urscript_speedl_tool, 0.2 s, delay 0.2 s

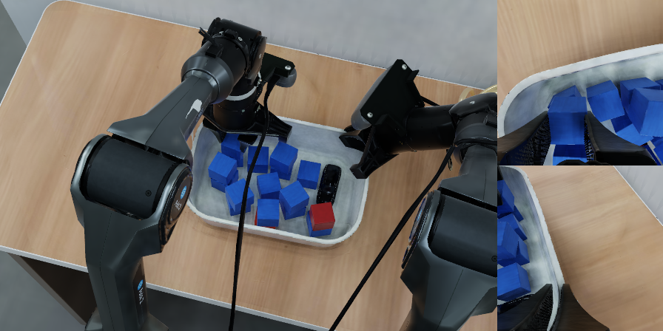R 151 890 472, -60 73 32, 56 11 82, 10. L -20 893 468, -2 100 -3, 92 0 -39, 30. Camera 959, 0 90 43, 100 0 0

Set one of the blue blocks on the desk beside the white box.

speedl(in_tool([0.000, 0.000, 0.000, 0.00, 0.00, 0.00]), a=5) # right
rq_move(242) # right
speedl(in_tool([0.003, -0.079, -0.102, 0.03, 0.21, -0.09]), a=5) # left
rq_move(255) # left
